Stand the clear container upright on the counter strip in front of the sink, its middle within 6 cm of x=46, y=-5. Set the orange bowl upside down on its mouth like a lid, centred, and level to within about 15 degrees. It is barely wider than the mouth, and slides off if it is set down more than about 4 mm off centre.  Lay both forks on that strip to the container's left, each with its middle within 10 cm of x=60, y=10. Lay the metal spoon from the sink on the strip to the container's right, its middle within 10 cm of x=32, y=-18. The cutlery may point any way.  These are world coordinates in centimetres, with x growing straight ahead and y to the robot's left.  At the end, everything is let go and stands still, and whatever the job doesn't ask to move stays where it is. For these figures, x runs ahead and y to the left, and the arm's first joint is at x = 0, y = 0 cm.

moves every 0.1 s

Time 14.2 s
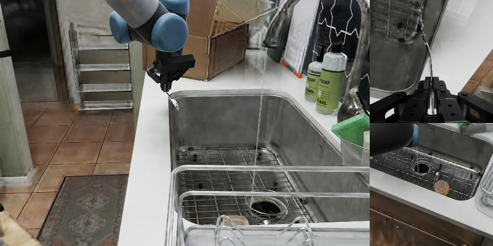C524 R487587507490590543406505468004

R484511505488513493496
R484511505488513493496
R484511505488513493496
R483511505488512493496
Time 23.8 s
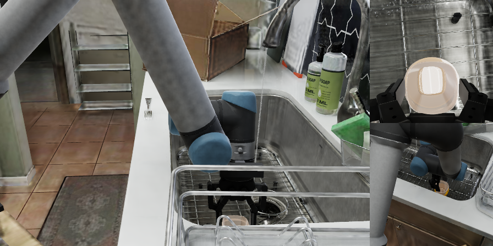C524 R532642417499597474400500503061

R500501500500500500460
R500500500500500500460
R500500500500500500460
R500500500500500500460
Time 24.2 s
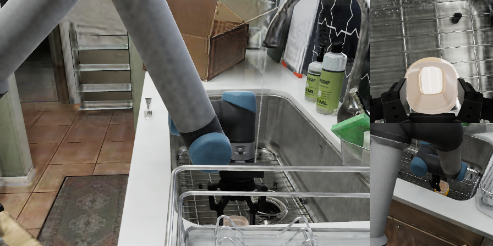C524 R532642417499597474400500503057

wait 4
R500495500
R499490500
R499485500
R500480500
R501477500
R501475501
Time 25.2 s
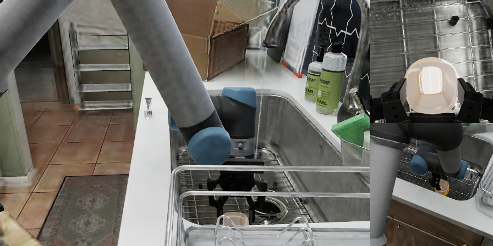C524 R531638417499597474400500503057

R502479501
R502484501
R502489501
R501492501
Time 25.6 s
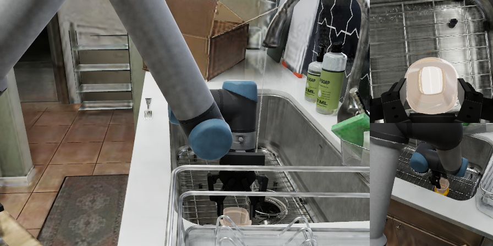C524 R531635417499597474400500503057

R501494501
R501495501
R501497500
hold
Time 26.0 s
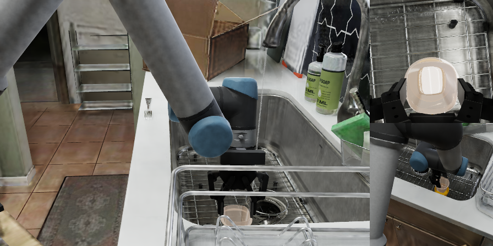C524 R531634417499597474400500503057

hold
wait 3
R497493508
R489470527500498500490
R475437554500497500490
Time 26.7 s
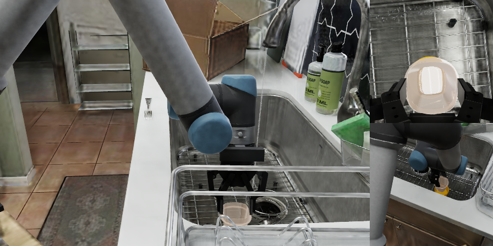C524 R531631419500597474400500503057

R454403581499495499490
R458414570499496499490
R438396581499495498490
R450422558499496499490
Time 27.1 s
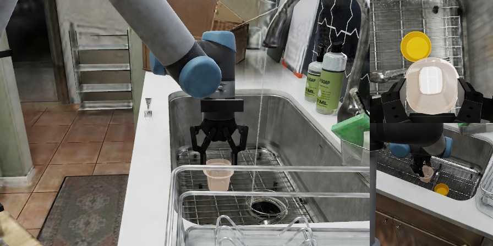C524 R520610437501596474400501499057

R430408564499495498490
R415402562499495498490
R428421548499496499490
R425424542499496499490
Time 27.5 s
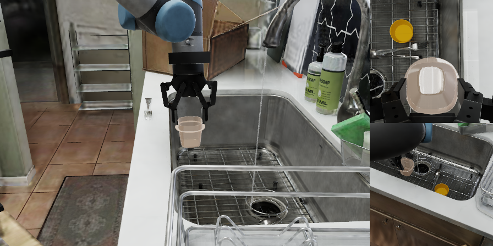C524 R503588451504596473400503495057

R438441530499497499490
R455459520
R471474511
R484486506
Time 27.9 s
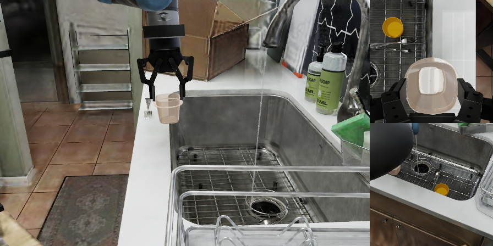C524 R491577457505596473400503493057

R492493502
R496497501
R498499500
hold
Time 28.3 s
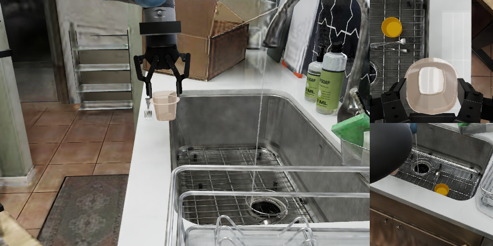C524 R489576457505596472400503493057

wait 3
R497505500
R494510500501500501490
R491514501
R489517501501501502490
R488519502
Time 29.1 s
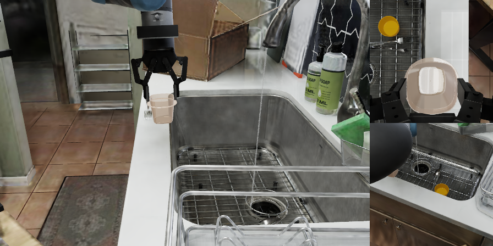C524 R487578457505596473400503493057

R487520502501501503490
R487521502501501503490
R486522502501501503490
R490520501
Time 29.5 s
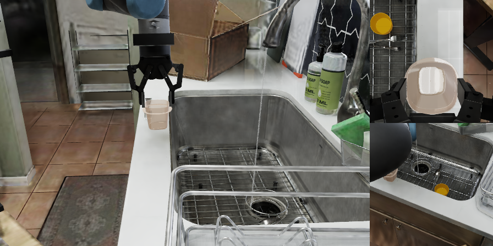C524 R484582457503596473400501494057

R493519501
R496516501
R498514501
R499511501
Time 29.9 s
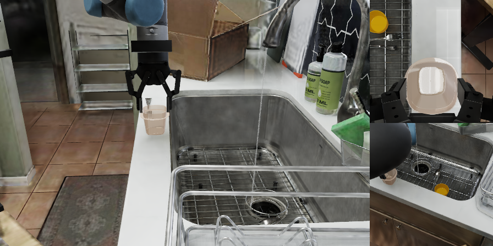C524 R483586457502596474400500494057

R499509501
R499507501
R499506501
R500505501500500500523
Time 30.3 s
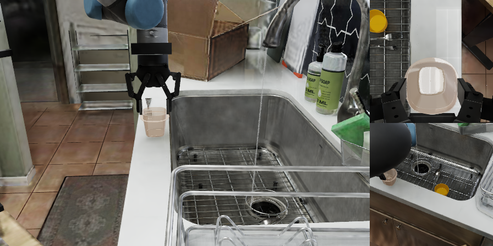C524 R483587457502596474400500494057

R500504500500500500523
R500504500500500500523
R500503500500500500523
R500503500500500500519
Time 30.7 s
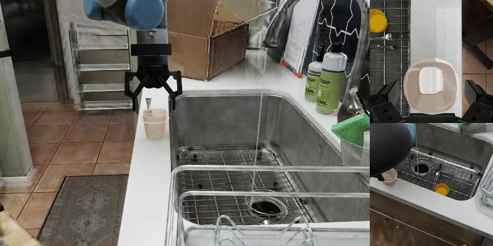C524 R483587457502597474400500494079

R500502500
hold
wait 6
R500496500
R500492500
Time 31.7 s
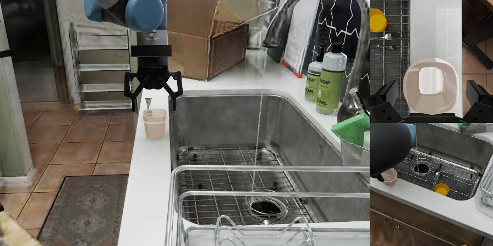C524 R483588457502596474400500494081

R500489500
R501486501
R502483499500497505500
R504480498499495509500
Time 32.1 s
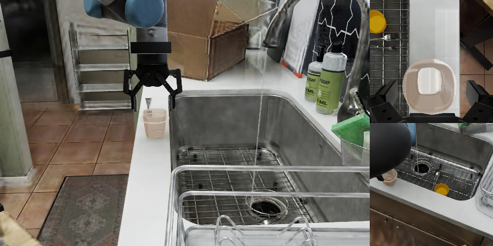C524 R482586457500596473400498494081

R505479497499493513500
R506478495498491516500
R506478495498491517500
R506478494498490518500
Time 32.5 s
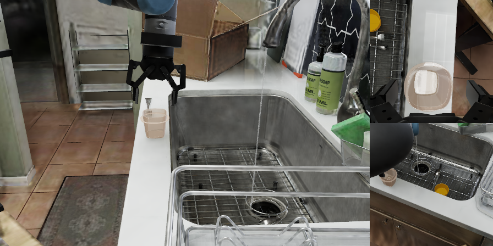C524 R483581456490595471402486487081

R506478494498490519500
R506479494498490519500
R507479494498490519500
R507479493498491519500
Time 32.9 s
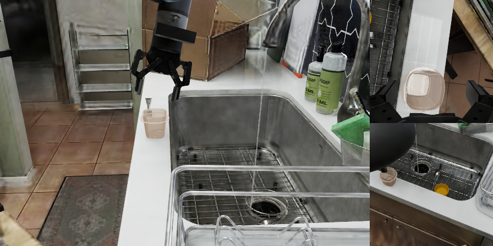C524 R484576454478592467407470480081

R506484495498493515500
R504489497499495510500
R503493498499497506500
R502496499500499503500
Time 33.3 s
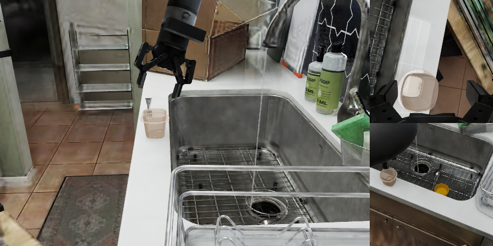C524 R485573453471589464411461476081

R502498500
R502498500
R502499500
hold
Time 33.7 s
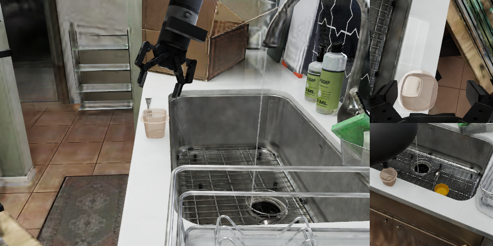C524 R485573453470588464412460476081

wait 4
R505505499498500499500
R517518493494501497500
R535538485487502494500
R556562475479503490500
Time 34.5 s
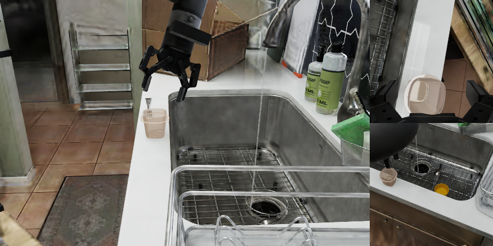C524 R489577452471587461411461478081

R573585465472504486500
R585605456466504482500
R568586464472503485500
R569596459470502483500
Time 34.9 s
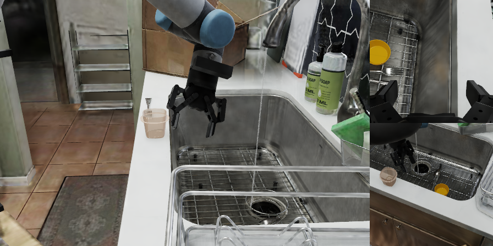C524 R507598443481579441406469490081

R566604455469500481500
R551584464475500484500
R550592460474499482500
R544593459474498481500
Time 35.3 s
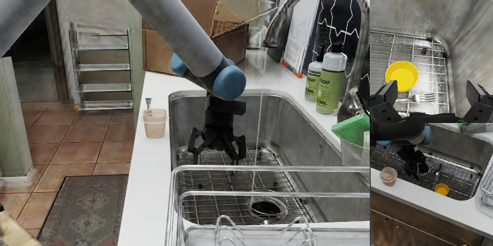C524 R521620434491566425402482495081

R540594458475497480500
R532586461477496482500
R523568470482497485500
R514545480488497490500
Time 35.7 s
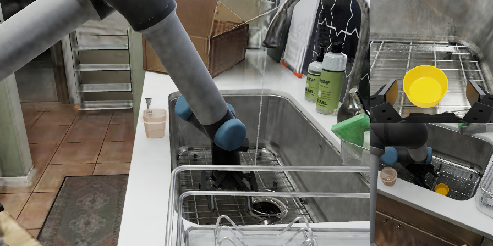C524 R530641426502551414400496495081

R507526488493498494500
R503513494496499497500
R501506497
R501503498
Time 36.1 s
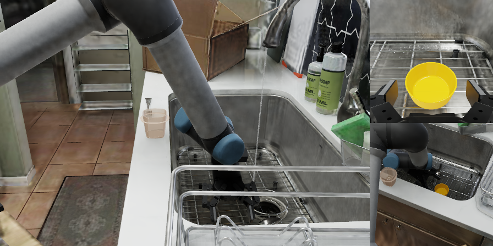C524 R531646424505547412400500494081

hold
hold
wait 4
R500503497
R500506494
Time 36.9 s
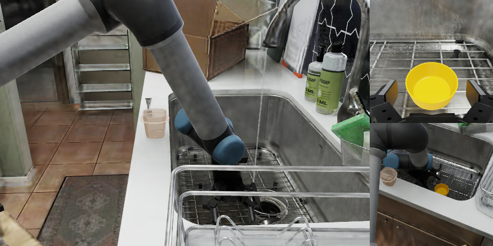C524 R532646423505547412400500494081

R500509491
R500511489
R500512487
R500513486
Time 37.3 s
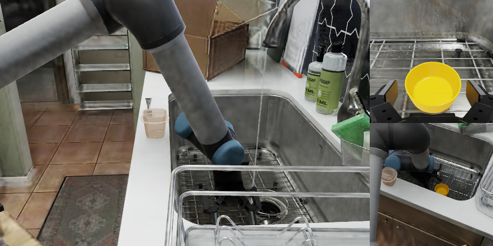C524 R532648421505547412400500494081

R499510489
R499510489
R498509490
R498507492
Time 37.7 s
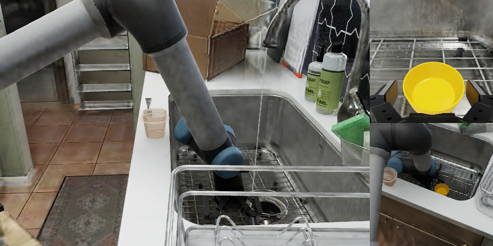C524 R532651418505547412400500494081

R498506493
R498506493
R498505494
R499505495
